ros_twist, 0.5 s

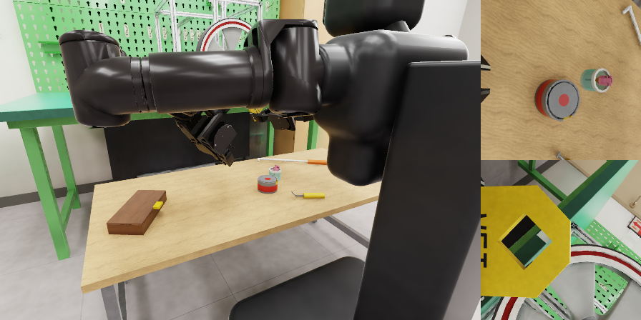R 563 -27 -13, 87 49 -2, 39 -65 65, 88. L 388 180 -161, 21 -60 -77, -94 -34 1, 15. Camera -348 493 120, 85 -42 -33, -44 -90 0

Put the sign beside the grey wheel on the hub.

right_twist: {linear: {x: 0.064, y: 0.051, z: 0.126}, angular: {x: 1.10, y: 0.27, z: -0.81}}
right_gripper: {position: 0.075}
left_twist: {linear: {x: 0.000, y: 0.000, z: 0.000}, angular: {x: 0.00, y: 0.00, z: 0.00}}
left_gripper: {position: 0.014}
